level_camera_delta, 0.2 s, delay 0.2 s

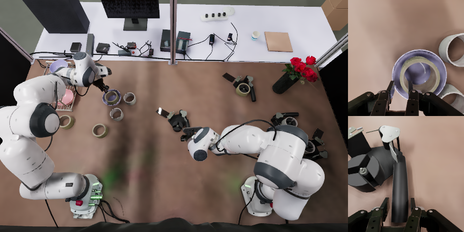R 120 1156 337, -6 83 56, 100 0 10, 42. L -482 1062 629, 1 100 -1, 88 -1 -47, 28. Camera 1182, 1 92 38, 100 -1 0

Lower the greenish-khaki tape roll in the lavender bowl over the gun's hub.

R500500500500500500501 L501537500501500501501
